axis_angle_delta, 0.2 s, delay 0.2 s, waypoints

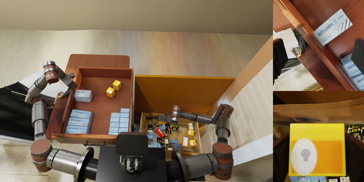R 401 -240 -132, 40 9 -91, -6 -99 -13, 48. L 479 423 226, 30 -1 -95, -62 -76 -18, 72. Camera -147 -5 1121, 54 0 -84, 2 -100 2

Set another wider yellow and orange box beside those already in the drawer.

right position: -1.0 13.4 19.5; rotation: 0.23 -0.17 0.96 32.5; gripper: 4.7
left position: 0.0 0.0 0.0; rotation: 0.54 0.68 -0.49 0.2
